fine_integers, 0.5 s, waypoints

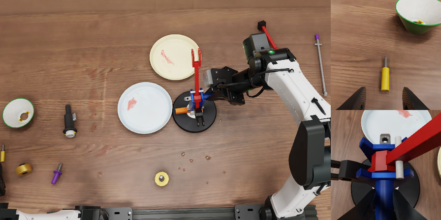R 341 -87 140, -5 69 -72, 100 9 1, 17. L 161 575 55, 86 11 -50, 13 -99 1, 36. Camera 36 40 917, 32 1 -95, -2 -100 -1
34129,-8673,14041,-16793,-18448,-6936,1667,16137,57465,5476,-26685,-1844,-15372,3622

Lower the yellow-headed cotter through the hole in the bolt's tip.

34127,-8673,14035,-16796,-18455,-6935,0,19855,58002,1357,-26628,-1673,-15346,3728
